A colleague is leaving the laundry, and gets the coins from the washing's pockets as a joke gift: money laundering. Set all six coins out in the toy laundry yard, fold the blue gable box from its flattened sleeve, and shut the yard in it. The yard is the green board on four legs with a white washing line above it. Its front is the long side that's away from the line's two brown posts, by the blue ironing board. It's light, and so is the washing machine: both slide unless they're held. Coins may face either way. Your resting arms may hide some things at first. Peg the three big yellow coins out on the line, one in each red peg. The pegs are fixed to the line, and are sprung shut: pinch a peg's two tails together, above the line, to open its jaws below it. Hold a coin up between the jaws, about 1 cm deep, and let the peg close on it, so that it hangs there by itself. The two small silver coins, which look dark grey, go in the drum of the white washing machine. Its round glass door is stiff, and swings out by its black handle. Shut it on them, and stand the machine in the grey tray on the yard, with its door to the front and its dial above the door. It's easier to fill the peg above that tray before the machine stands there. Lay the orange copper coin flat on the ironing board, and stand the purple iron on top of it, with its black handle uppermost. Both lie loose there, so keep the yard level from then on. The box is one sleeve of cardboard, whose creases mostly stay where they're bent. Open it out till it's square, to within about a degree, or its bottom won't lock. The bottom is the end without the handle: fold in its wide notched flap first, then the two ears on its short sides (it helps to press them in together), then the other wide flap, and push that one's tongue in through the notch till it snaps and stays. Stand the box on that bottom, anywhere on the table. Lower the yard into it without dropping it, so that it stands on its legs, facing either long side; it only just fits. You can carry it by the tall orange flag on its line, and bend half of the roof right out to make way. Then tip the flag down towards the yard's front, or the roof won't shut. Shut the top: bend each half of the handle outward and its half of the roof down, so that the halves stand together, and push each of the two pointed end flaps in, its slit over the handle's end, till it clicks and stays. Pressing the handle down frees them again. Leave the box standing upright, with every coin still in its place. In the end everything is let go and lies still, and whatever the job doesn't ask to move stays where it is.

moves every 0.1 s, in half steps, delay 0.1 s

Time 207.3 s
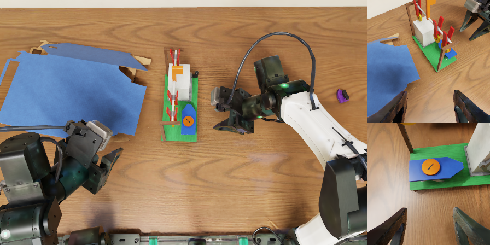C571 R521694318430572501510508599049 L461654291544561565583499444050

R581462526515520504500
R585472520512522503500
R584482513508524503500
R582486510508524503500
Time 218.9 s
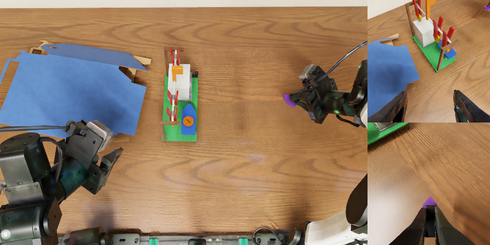C571 R570691333440569540559505581010 L461654291545561565583499444050

R404470470509466500500
R406470469509466500500
R407470471509468500500
R408468470510468502500
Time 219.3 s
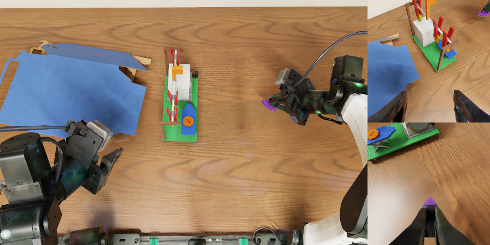C571 R555690329433569528543505590010 L461654291545561565583499444050

R408468470508468503500
R409466472510468502500
R409464477510468502500
R409460481512468503500
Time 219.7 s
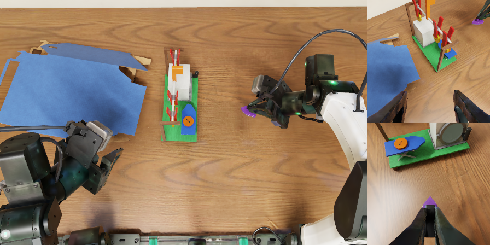C571 R541690324429569515527506596010 L461654291545561565583499444050

R411460485512468503500
R409468486511472504500
R407478486508474503500
R425486491506482504500
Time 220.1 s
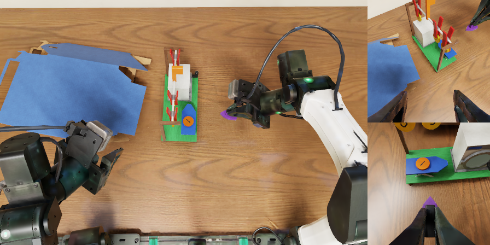C571 R526687320427568504509504599010 L461654291545561565583499444050

R435490502506490504500
R443494507
R451496508
R458500504
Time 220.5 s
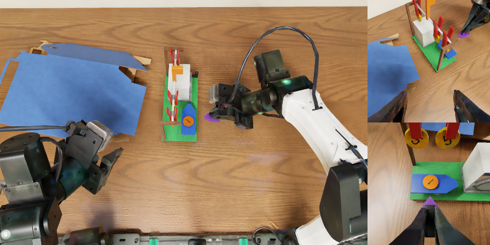C571 R515688319426567500501501600010 L461654291545561565583499444050

R467504505
R472506502
R476508500
R484508499
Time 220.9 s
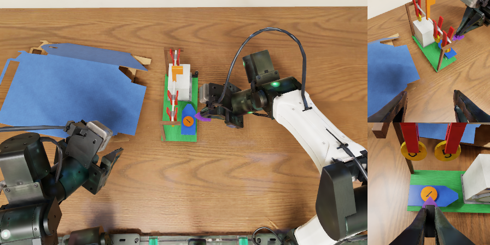C571 R511688319425566500501500600010 L461654291545561565583499444050

R486512498
R488514499
R487518495
R487520495
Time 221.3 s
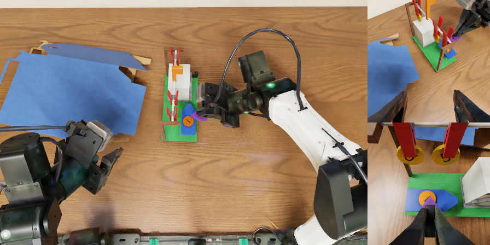C571 R509689320425566501501500600010 L461654291545561565583499444050

R491514495
R496510495
R496506495
R496506495
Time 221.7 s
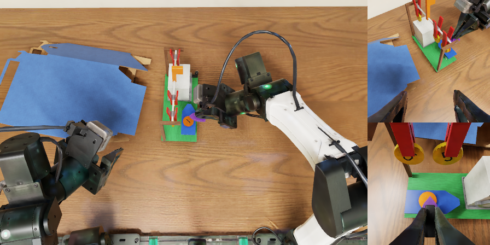C571 R508691320425566501502501600010 L461654291545561565583499444050

R496506495
R497506495
R497506495
R496506495
R496504497
R496504497
R496504495
R496504497
R496504497
R496504495
R496504495
R496504495
R496504497
R496504497
R498502496
hold
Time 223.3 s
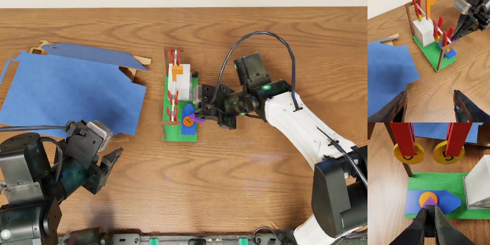C571 R507692320426567501502501600010 L461654291545561565583499444050

hold
hold
hold
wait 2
R500494500
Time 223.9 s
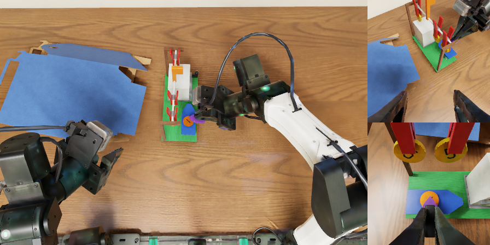C571 R507693319426568501503502600010 L461654291545561565583499444050

R500494500
R500494500
R489496501
R480498500
R472500498
